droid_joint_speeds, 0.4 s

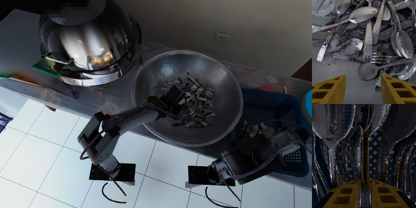R joints -65 81 48 -53 -7 -53, 117 -437 60, 15 -2 -99, -20 -98 -1, 11. L joints -46 94 64 -27 -8 -11, 299 -50 109, 47 -29 -83, -54 -84 -1, 41. Camera -102 12 909, 46 3 -89, 4 -100 -1

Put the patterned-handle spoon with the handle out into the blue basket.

[0.00, -0.04, 0.09, -0.12, 0.00, 0.00, 0.69, 0.02, 0.28, 0.10, 0.19, 0.03, 0.04, 0.57]
